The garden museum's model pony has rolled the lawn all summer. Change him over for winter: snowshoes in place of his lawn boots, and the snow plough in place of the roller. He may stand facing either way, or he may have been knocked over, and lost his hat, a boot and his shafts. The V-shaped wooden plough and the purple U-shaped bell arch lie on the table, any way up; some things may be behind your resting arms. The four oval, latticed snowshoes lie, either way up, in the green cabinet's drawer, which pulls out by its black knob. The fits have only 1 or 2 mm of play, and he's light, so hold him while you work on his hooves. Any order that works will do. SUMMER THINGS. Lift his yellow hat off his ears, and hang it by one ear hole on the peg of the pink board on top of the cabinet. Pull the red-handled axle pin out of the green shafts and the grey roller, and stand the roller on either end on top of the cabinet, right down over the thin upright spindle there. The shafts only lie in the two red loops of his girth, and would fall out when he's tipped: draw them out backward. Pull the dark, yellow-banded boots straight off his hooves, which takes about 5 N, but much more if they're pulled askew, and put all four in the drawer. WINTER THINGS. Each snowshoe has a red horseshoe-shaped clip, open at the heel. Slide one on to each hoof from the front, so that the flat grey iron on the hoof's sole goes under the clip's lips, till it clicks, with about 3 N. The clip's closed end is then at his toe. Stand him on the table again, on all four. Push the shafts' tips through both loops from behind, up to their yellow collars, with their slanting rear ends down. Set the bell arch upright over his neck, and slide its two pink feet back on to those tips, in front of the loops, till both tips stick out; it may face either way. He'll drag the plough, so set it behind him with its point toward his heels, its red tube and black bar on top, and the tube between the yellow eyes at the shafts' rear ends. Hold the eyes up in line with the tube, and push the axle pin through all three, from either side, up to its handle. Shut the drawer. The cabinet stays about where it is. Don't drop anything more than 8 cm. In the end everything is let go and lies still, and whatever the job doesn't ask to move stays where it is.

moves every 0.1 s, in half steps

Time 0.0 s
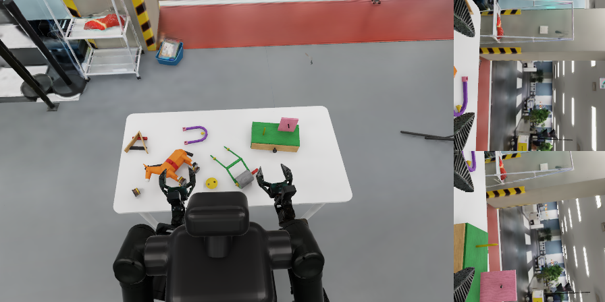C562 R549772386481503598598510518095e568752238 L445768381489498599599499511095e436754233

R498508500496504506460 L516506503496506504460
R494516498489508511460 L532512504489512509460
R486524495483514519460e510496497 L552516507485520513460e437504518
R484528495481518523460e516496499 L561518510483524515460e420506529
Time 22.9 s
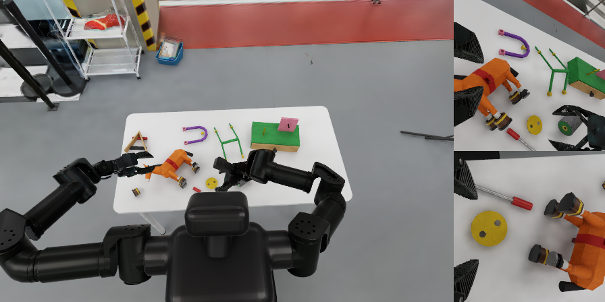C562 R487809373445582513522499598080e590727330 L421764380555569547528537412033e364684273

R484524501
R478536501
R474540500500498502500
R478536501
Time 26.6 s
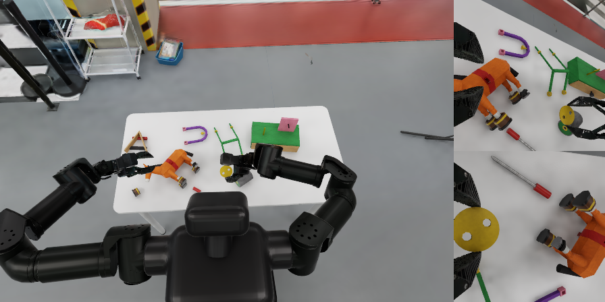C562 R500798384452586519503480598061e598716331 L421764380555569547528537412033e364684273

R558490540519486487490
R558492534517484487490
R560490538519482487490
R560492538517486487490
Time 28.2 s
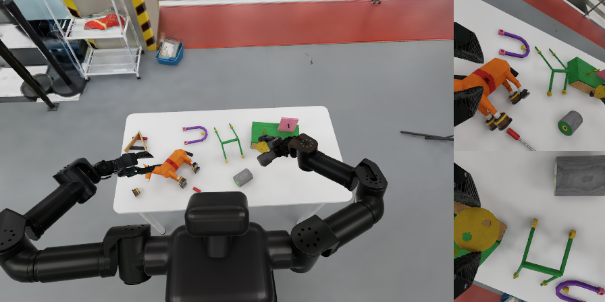C562 R546790414468583546448444564062e613701319 L421764380555569547528537412033e364684273

R566492538519486487490
R562492536519484487490
R564494536517486487490e507504488
R564496534517486487490e505506490
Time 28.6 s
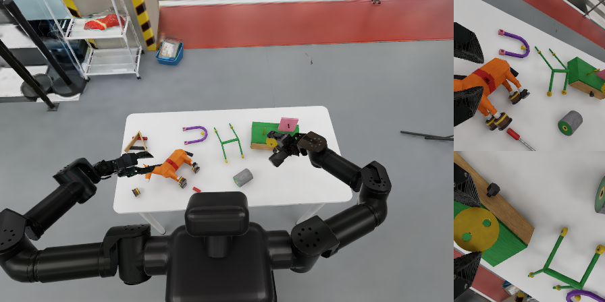C562 R558788421470579553436442550062e615701317 L421764380555569547528537412033e364684273

R566496534519486487490
R566498530517486487490
R537500516508492493490
R531502512506494494490
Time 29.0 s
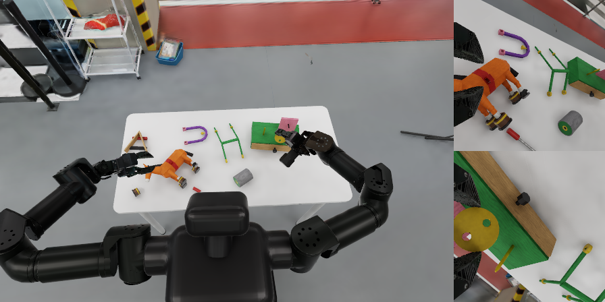C562 R568788426471576558428442540062e616701316 L421764380555569547528537412033e364684273

R531502514508492493490
R539502514508494493490
R529500510506494494490
R524502507506494494490
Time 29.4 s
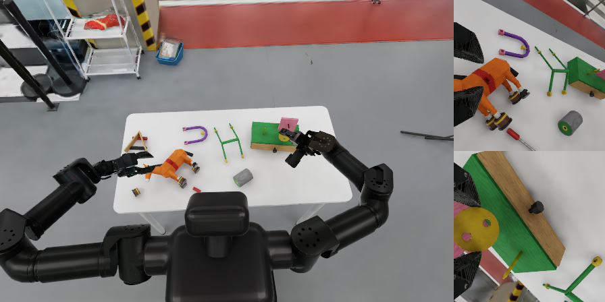C562 R574787429471574561424444532062e616700316 L421764380555569547528537412033e364684273

R518502507504496496490
R514502505502498498490
R514500505504498498490
R514502505504496496490
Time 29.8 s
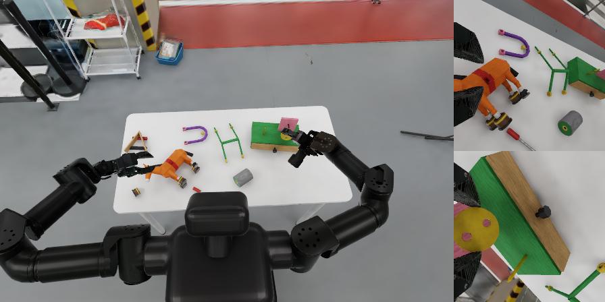C562 R576787430471572563422444528062e616700316 L421764380555569547528537412033e364684273

R516504505502496496490
R514502505
R506500504
hold
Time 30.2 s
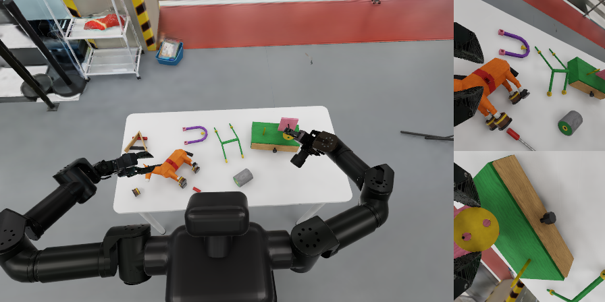C562 R579788430471572563421445527062e615700317 L421764380555569547528537412033e364684273

hold
hold
R499504510
R501506520502498500490
R502508532
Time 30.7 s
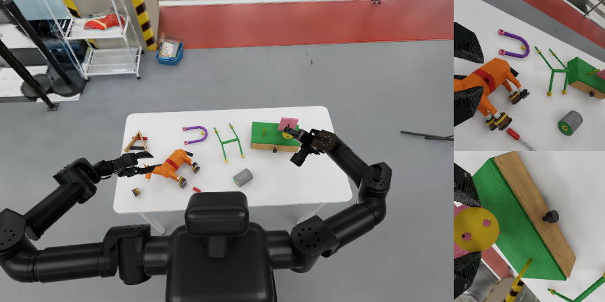C562 R579788433470572563421445526062e614701319 L421764380555569547528537412033e364684273

R504510532
R503506522
R503506518
R503506518
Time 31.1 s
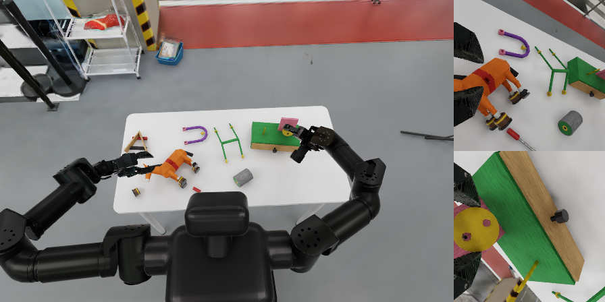C562 R579790437471572563421445526062e611702323 L421764380555569547528537412033e364684273

R501506518
R501504512
R501504510
R501506512
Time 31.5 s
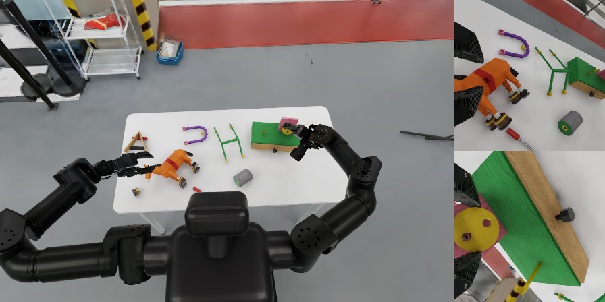C562 R579791441470572563421445526062e608703326 L421764380555569547528537412033e364684273

R501506512
R501504508
R500504506
R500504504
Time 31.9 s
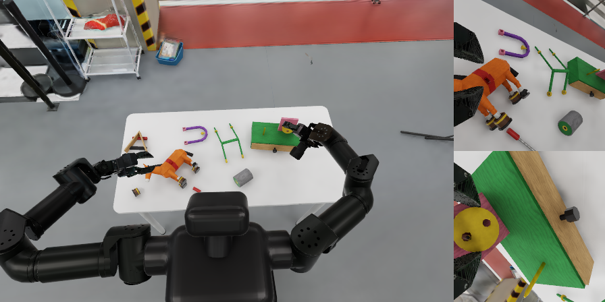C562 R579791443471572563421445526062e606704328 L421764380555569547528537412033e364684273

hold
hold
hold
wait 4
R500500500500498500520
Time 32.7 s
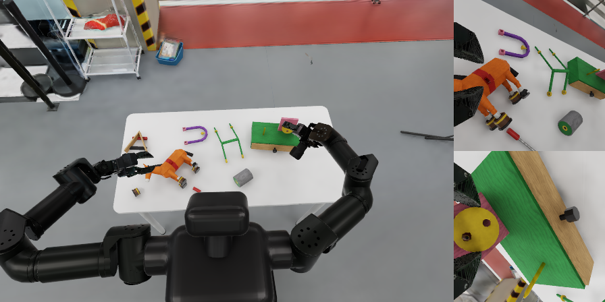C562 R579791443470572563421445526062e606704328 L421764380555569547528537412033e364684273

R500500500500498500520
R502500500500500500518
R500498500500500500509
hold
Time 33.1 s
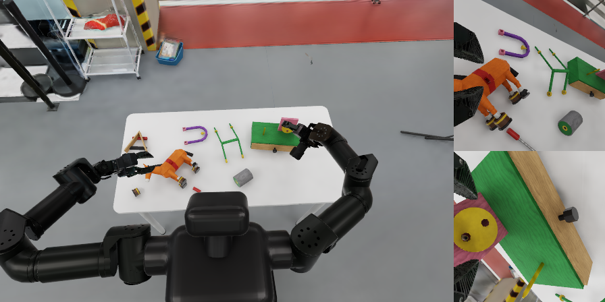C562 R579792442470572563421445525080e606704328 L421764380555569547528537412033e364684273

hold
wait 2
R505488488
R507476476
R495472456496504502500
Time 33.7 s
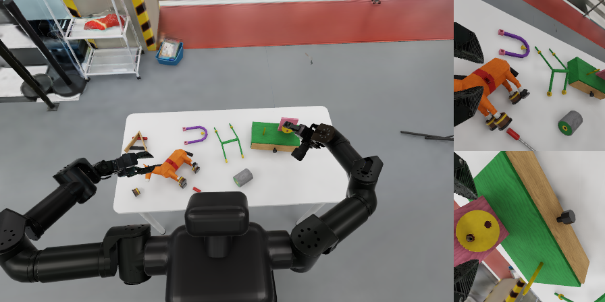C562 R580789439471573562421445527080e609702325 L421764380555569547528537412033e364684273

R476476440492506505500
R475486458494502506500
R468498464492502503500
R457508455488504505500
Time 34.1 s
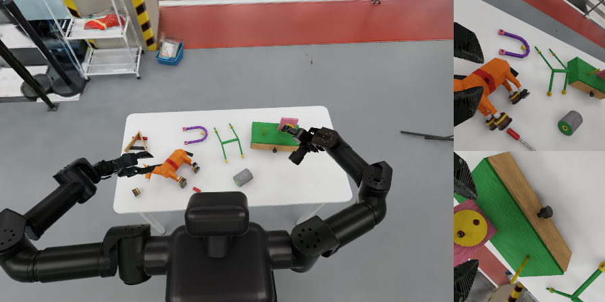C562 R575787430471576559423445533080e614700318 L421764380555569547528537412033e364684273

R443512444486504507500
R466512464490504503500
R466510468492504503500
R462512464490506505500
